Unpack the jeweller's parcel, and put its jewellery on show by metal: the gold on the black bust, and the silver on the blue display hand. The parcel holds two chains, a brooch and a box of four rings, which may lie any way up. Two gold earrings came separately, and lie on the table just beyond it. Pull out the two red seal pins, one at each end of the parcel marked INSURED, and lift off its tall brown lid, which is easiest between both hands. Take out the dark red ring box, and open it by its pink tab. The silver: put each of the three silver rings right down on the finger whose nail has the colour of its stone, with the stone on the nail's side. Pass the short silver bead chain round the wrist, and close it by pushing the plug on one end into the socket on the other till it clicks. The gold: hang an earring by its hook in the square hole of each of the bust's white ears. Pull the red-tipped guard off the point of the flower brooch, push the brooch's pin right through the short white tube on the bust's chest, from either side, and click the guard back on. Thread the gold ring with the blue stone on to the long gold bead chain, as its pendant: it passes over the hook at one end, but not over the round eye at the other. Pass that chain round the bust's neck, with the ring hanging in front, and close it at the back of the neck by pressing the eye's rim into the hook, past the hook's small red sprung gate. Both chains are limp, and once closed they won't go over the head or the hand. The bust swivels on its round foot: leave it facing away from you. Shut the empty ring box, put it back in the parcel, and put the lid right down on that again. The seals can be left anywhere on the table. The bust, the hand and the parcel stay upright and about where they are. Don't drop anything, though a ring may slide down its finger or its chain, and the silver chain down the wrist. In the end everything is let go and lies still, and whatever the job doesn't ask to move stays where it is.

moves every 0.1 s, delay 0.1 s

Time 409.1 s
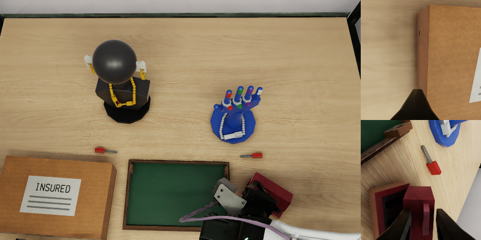C566 R548700297526563573532423554025 L388691297524596511597477492000

R502495505505502502500
R501495505505502502500
R498499502501508499500
R496503498497513495500
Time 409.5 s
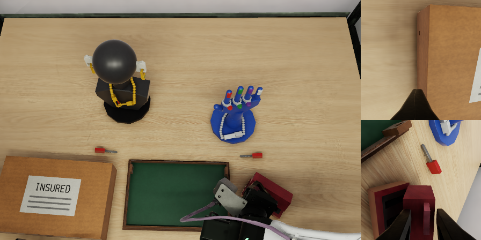C566 R548700297526562574533422554026 L388691297524596511597477492000

R493507495493516492500
R493509491491518492500
R497510486492514495500
R499510484494510497500
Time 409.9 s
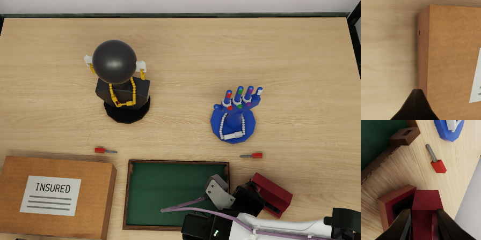C566 R544703297541562567535422551026 L388691297524596511597477492000

R500510484495506498500
R501509486495504499500
R502509488494504499500
R501509489495503499500
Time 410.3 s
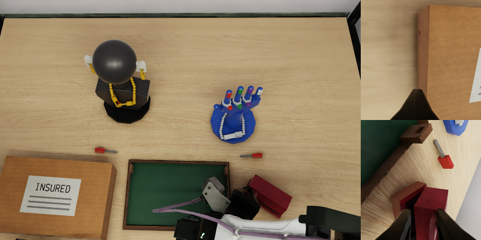C566 R543705294543562565537422550026 L388691297524596511597477492000

R500510489495503498500
R499511489495502498500
R499511489495502498500
R498508491496502499500
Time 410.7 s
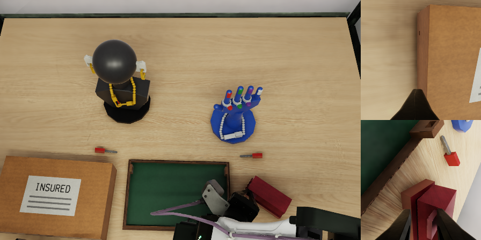C566 R543707293544562564536422551026 L388691297524596511597477492000

R498506493496502500500
R498504494497502500500
R498503495497502500500
R498503495497501500500
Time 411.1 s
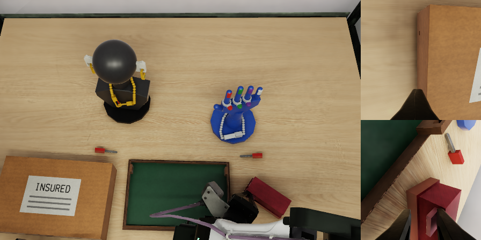C566 R543708292545562564537422551026 L388691297524596511597477492000

R498503495496501500500
R499503495496501500500
R499503496497501500500
R499503496
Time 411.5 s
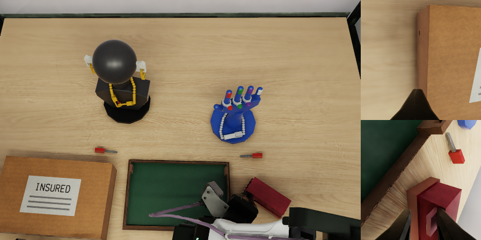C566 R543708292545563563537422551026 L388691297524596511597477492000

R500503497
R500503498
R500502499
R500502499
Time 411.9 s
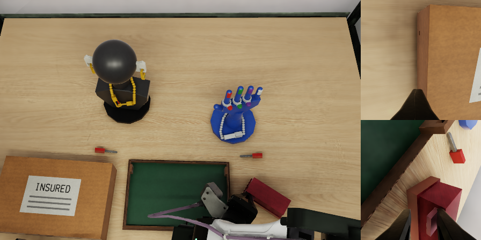C566 R543708292546563563536422552026 L388691297524596511597477492000

R500502499
R500502499
R500502499
R500502499
R500502499
R496492491497500502505
R491482484496500504505
R497475486492499509516
R506468494490498513513
R518465505489497513523
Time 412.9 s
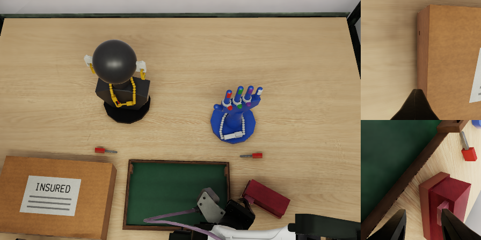C566 R539707286540572557543431558039 L388691297524596511597477492000

R527468510488495511515
R531478510487493507518
R531486508486491506509
R528493507486490507509
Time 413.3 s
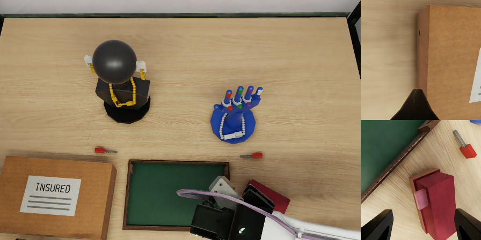C566 R543698288522587544559452565063 L388691297524596511597477492000

R525497507486489508500
R522502506487489509500
R518504506489488509500
R514506505491488507500
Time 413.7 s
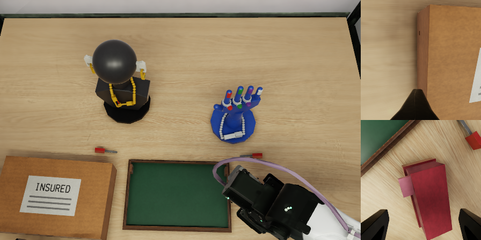C566 R551697289506596527564475573069 L388691297524596511597477492000

R511506504493489506500
R509506504495490505500
R510506504496491504500
R511506505497492504500
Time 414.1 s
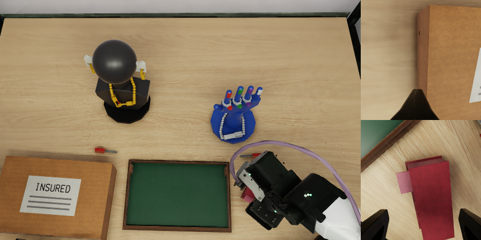C566 R552699290495598517562490578069 L388691297524596511597477492000

R511505505498493503500
R510504504500494501500
R508502503502494498500
R507502502502495497500
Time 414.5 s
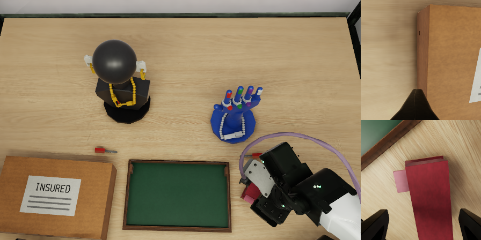C566 R553700290489599513561496579069 L388691297524596511597477492000

R508502503503497496500
R509502503503498495500
R510502504503499495500
R510501503503499495500
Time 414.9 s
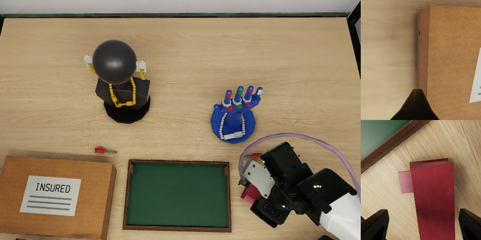C566 R553700290488598512558497581069 L388691297524596511597477492000

R509500504503500496500
R506500503503500497500
R504500502
hold
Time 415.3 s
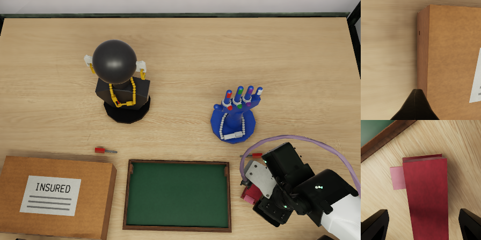C566 R555701291491598515557493582069 L388691297524596511597477492000

hold
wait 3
R499507501496497498500
R499514502493494496500
R499520502491494495500
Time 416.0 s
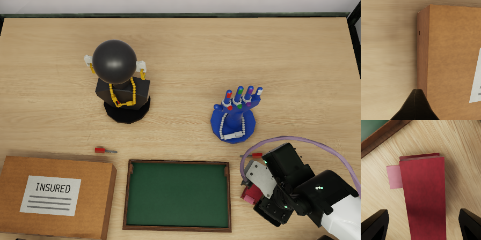C566 R555701291492599515557492582069 L388691297524596511597477492000

R499522502491494495500
R498513503495496498500
R498510503497497499500
R499509501496498499500
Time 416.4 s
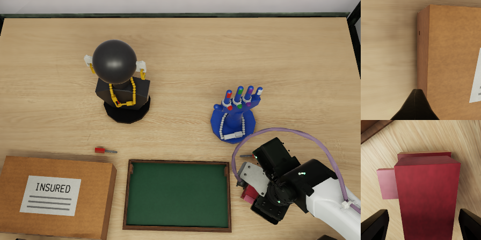C566 R555707291497600506552497585069 L388691297524596511597477492000

R499512499495499498500
R500509498496499499500
R499508499496500499500
R500508498496500499500
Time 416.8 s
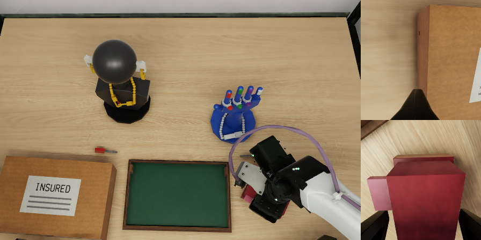C566 R555710292498600503552498586069 L388691297524596511597477492000

R500510498495500498500
R500510498495500498500
R500507498496500499500
R500504498
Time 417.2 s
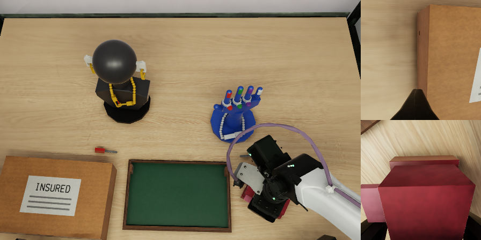C566 R555713292501600499552501586069 L388691297524596511597477492000

R500501498
R500501497
R500501497
R500501497
R500501497
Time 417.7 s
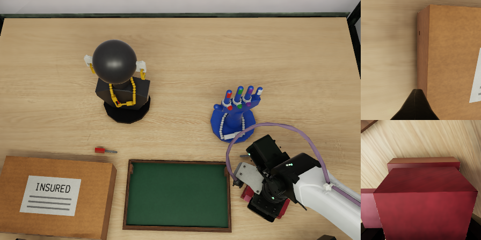C566 R555713292501600499552501586069 L388691297524596511597477492000

R500500498
hold
hold
R499499500500500500471
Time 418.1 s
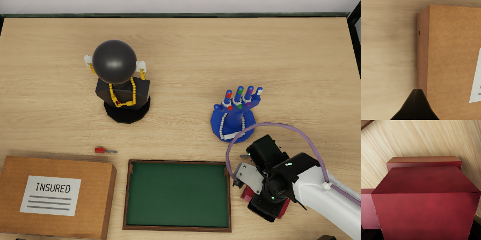C566 R556713292501600498552501586069 L388691297524596511597477492000

R499499500500500500471
R499499500500500500480
R499499499500500500491
R499499499500500500491
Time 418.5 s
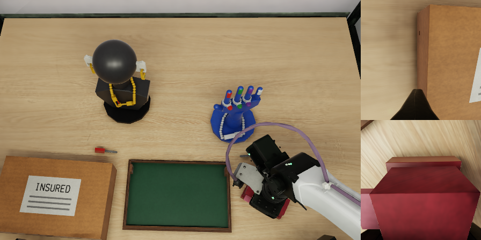C566 R556713292501600498552501586049 L388691297524596511597477492000

R499499500500500500491
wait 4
R500487500505500503490
R499474501509500505490
R499463502514500508490
R498457503516501509490
R486465504512507507490
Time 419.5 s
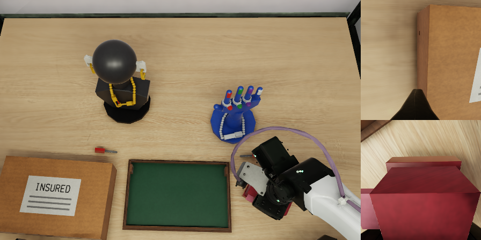C566 R555707291496600507552496586049 L388691297524596511597477492000

R475474504506514506490
R462486506501521504490
R457493509499527504490
R456496512499532504490
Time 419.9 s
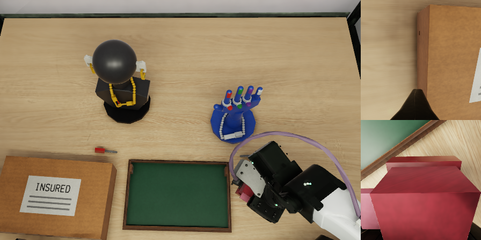C566 R547699290492599510560497580049 L388691297524596511597477492000

R455496515500535504490
R452492518502536506490
R450492519502535506490
R450494518502535506490
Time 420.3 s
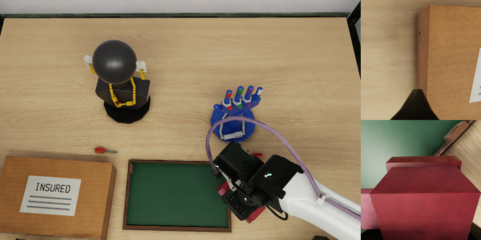C566 R536700290496600505577500564049 L388691297524596511597477492000

R450495516501534506490
R450495514501534506490
R449495514501534506490
R449494512500533506490
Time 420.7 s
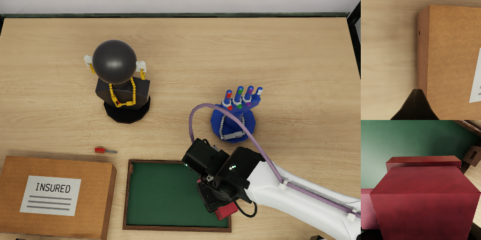C566 R521700293496600504593502536049 L388691297524596511597477492000

R449495511499533506490
R454501509498531505490
R461505506497528503490
R473506504498521502490
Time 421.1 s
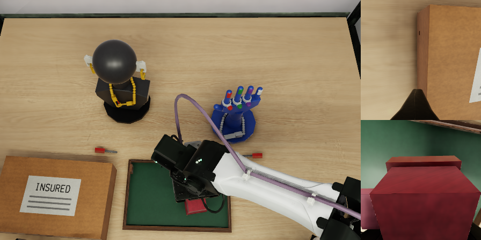C566 R508700295494600503599505513049 L388691297524596511597477492000

R483510503499514500490
R490511503499509500490
R493512503500505499490
R492511504500503500490
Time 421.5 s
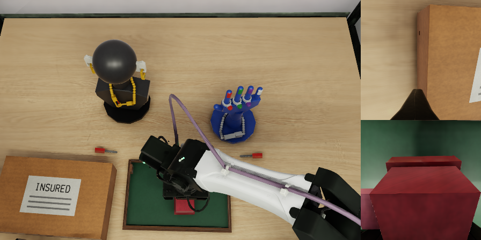C566 R505705295498600499600502499049 L388691297524596511597477492000

R492508504501502500490
R491506505
R491505505502501502490
R491505505502501502490
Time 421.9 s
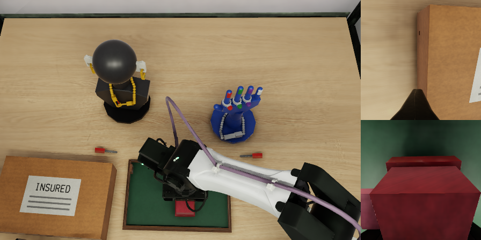C566 R505708295501600497600499498049 L388691297524596511597477492000

R491506505502501501490
R492506505
R492503505503501502490
R492500505503501502490
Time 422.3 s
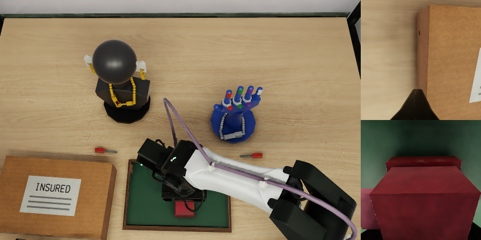C566 R505711295502600496600498498049 L388691297524596511597477492000

R492498505503501503490
R493498504503501502490
R493498504503501502490
R493498504503501502490
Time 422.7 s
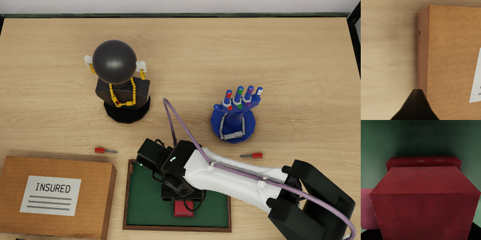C566 R504711295502600496600498498049 L388691297524596511597477492000

R493498504503500502490
R495498504503500502490
R497499504
R499499503
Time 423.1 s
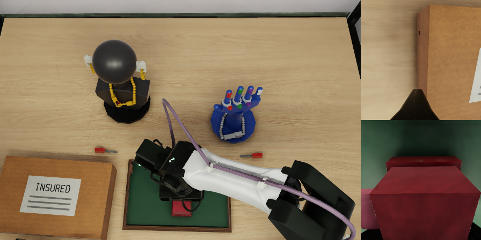C566 R503710296500600497600500497049 L388691297524596511597477492000

R501499502
hold
hold
hold
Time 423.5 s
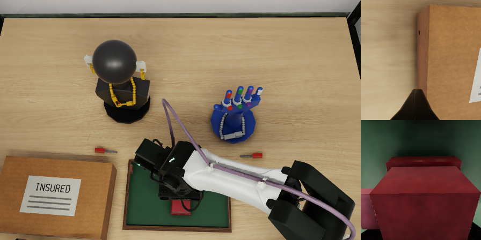C566 R503710296500600499600500497049 L388691297524596511597477492000

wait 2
R501501500
R501503500
R501503499500500500514
R501503499499500500514
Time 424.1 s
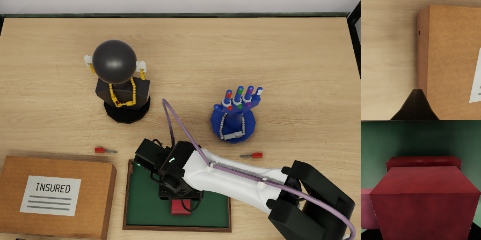C566 R502710296500600499600500497050 L388691297524596511597477492000

R502503499499500499512
R502503498
R502503499
R502503499
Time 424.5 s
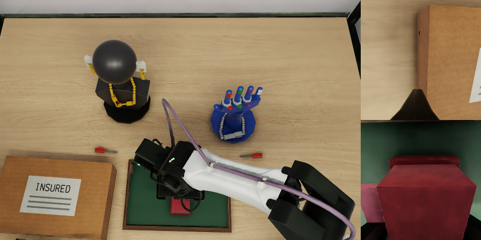C566 R502710296499600499600501497062 L388691297524596511597477492000

R502488499501500502500
R502473499503500505500
R501470499503500506500
R500458499505498509500
R500455498505497509500
R501466497504497506500
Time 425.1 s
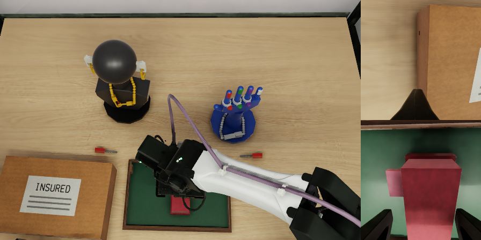C566 R501701297491599504600509497062 L388691297524596511597477492000

R495475496504489504500
R487483495505481503500
R481488495506475503507
R479490495508471503507
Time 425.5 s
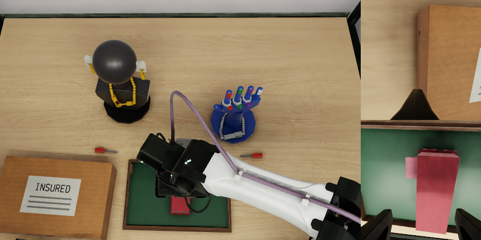C566 R499695296487599506599513505063 L388691297524596511597477492000

R477492497508470503508
R475493498509469504500
R472494500510469504506
R471497500510469504500
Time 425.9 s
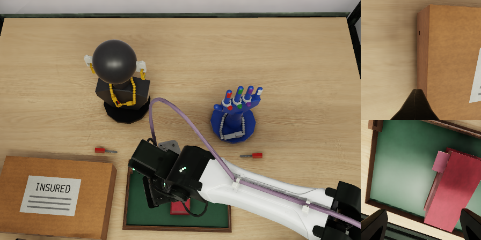C566 R494692294482598508594515531072 L388691297524596511597477492000

R471500500510468504506 L499510500
R471502500509468504500 L497519501
R470503500509468505500 L497528501
R468504500509468505500 L495533502501501500500
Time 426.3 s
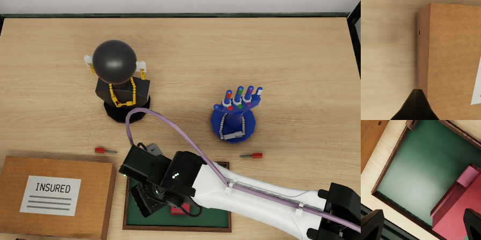C566 R487692293477597510580513559078 L389694297524596511597476492000

R467506498509468506500 L499533502501501499500
R466506497509467506500 L502530502501501498500
R466508496508467507500 L502520503
R466509496508467507500 L500511504
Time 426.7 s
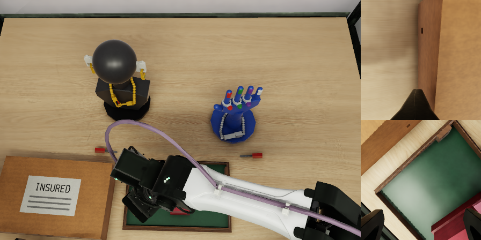C566 R481695292472596510561510579078 L390703296526596510596474492000

R465510496508467507500 L499506505
R464510496508467507500 L500504505
R464511495508467508500 L501504504
R465510495508468508500 L501504503
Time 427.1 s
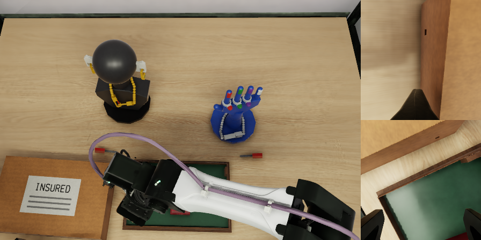C566 R475698291468595508541506591078 L389703297525596511597475492000

R471507496506474507500 L502503502
R474506497505480507500 L502502501
R476504498503485506500 L502501501
R478504498502488506500
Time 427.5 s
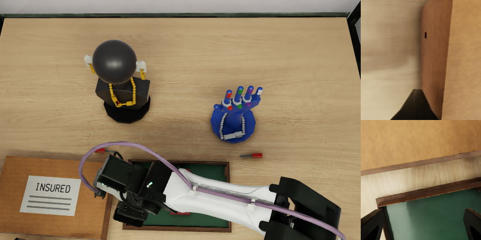C566 R470702290465593506521502598078 L389704297526596511596475492000

R479505497502490505500
R480506497501491505500
R481505497501491505500
R481505498501491505500
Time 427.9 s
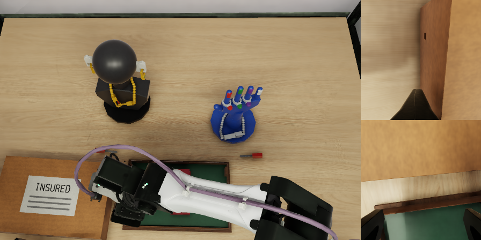C566 R467704290464593505515500599078 L389704297527596512596474491000

R483503498501492505500
R485501498500494505500
R487499497500495505500
R488498497500495505500
